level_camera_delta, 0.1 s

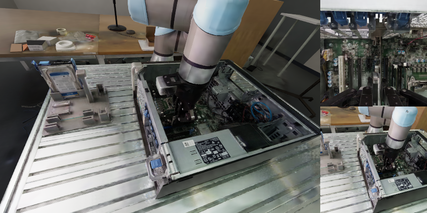R 99 327 268, -1 100 5, -28 -5 96, 16. Camera 415, 9 72 69, 99 -12 0

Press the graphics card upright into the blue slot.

R500500500500500500514
